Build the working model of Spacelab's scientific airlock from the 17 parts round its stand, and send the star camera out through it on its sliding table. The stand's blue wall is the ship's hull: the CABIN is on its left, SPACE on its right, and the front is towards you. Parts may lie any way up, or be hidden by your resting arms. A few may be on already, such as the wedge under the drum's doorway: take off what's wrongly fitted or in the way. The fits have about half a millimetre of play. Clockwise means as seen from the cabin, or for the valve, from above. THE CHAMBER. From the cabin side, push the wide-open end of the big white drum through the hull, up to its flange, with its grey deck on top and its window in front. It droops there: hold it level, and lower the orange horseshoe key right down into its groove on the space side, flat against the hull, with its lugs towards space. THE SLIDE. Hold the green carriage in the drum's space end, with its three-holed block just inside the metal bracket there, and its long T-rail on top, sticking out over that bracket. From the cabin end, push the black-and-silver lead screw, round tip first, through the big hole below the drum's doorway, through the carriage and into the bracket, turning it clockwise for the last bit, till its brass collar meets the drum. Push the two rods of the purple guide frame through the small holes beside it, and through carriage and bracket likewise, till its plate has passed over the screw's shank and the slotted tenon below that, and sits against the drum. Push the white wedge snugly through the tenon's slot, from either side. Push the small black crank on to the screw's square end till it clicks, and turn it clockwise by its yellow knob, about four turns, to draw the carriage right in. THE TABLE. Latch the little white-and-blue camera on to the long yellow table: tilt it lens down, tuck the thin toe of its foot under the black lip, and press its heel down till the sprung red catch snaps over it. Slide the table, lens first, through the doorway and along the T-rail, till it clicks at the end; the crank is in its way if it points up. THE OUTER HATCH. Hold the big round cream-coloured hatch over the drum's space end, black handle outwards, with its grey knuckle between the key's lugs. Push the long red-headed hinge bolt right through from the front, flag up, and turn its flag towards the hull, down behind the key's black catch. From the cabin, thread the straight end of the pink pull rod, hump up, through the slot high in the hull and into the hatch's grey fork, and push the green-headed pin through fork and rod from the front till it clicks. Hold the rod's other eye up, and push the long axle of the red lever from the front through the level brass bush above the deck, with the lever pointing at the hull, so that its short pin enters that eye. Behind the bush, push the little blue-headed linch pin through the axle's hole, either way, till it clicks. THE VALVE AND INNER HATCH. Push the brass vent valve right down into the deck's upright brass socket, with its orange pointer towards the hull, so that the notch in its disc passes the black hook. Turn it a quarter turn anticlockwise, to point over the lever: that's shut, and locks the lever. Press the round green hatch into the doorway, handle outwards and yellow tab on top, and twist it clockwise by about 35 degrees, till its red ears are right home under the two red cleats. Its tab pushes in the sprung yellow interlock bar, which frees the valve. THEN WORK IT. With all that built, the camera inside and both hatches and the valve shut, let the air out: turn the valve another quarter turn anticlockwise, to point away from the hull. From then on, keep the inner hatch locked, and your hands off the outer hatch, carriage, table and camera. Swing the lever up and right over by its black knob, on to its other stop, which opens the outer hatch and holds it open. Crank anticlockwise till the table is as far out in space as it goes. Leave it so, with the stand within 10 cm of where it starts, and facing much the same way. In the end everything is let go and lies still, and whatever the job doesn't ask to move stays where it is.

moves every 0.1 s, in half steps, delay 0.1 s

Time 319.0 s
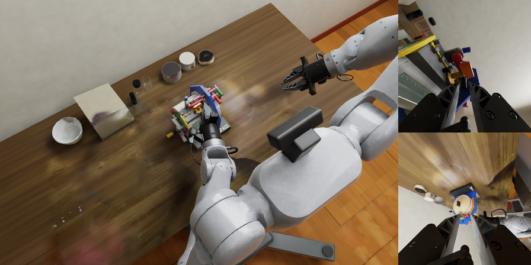C565 R573721393424565494508500400019e630607364 L508730382485513598523404517015e500720241

L500500500500500500494
L500500500500500500495
L500500500500500500495
L500500500500500500495
L500500500500500500506
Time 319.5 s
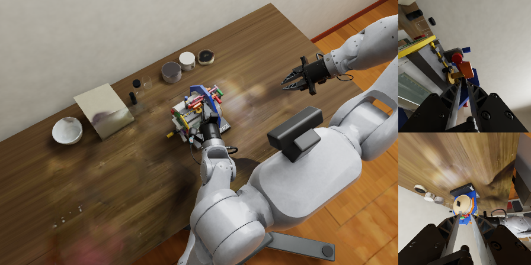C565 R573721393424565494508500400019e630607364 L508730382485513598523404517012e500720241

hold
hold
hold
L500484500509500487500
L498470499520500475500
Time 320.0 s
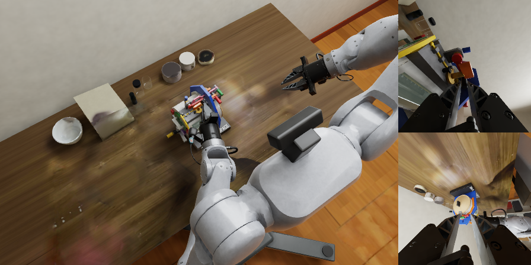C565 R573721393424565494508500400019e630607364 L508728382485511598519403514012e501720241

L495468494522500471500
L491472492520500470500
L486472488519500472500
L483474486517500475500
L480476484515500479500
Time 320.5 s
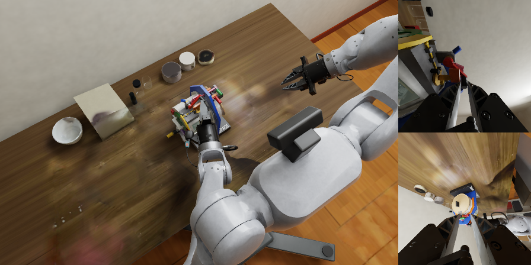C565 R573721393424565494508500400019e630607364 L505720380486496599494400495012e503720238

L478478483512498482500
L475484480509498487500
L473488479507500490500
L471494478505500496500
L471498478
